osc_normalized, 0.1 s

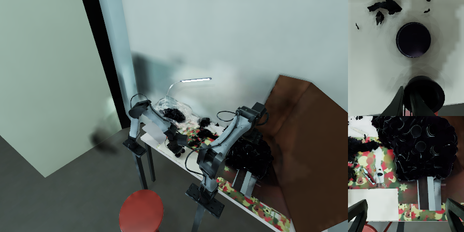R 279 -351 326, 49 1 -87, 1 -100 -1, 98. L 152 10 28, 20 -3 -98, -14 -99 0, 10. Camera -382 -388 881, 63 49 -61, 62 -79 0

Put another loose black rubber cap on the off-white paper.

[0.000, 0.000, 0.000, 0.000, 0.000, 0.000, -1.00, 0.000, 0.000, 0.000, 0.000, 0.000, 0.000, 0.91]
